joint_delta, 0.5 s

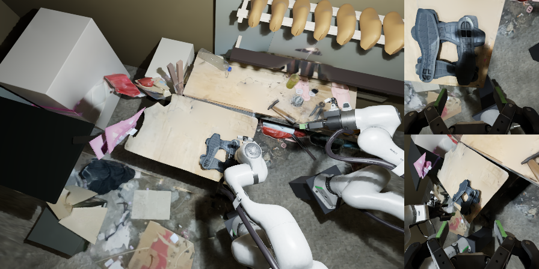R joints 14 -46 -6 -155 40 132 -3, 401 -155 392, 36 60 -72, -1 -77 -64, 86. L joints -6 -19 -11 -149 -4 129 22, 388 184 208, -1 2 -100, -57 -82 0, 86. Camera 380 416 1349, 20 -10 -98, -43 -90 0

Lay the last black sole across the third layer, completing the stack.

R500500500500500500500499 L487390512465482436521500
